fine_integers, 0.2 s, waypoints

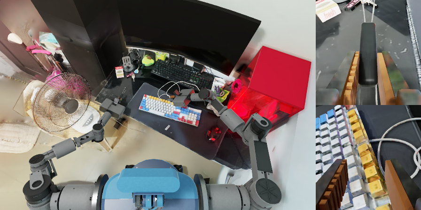R 590 -116 94, 31 73 -62, 80 -55 -24, 25. L 594 230 70, 86 -25 -44, -37 -90 -22, 12. Camera 11 -19 1143, 45 -1 -89, 0 -100 1
59047,-11582,9357,-21735,-9978,-8645,2546,59420,23043,6964,25549,-6883,16533,1186

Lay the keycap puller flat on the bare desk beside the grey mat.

59048,-11557,9368,-21742,-9961,-8634,2463,61994,26223,5912,26167,-4503,14976,0
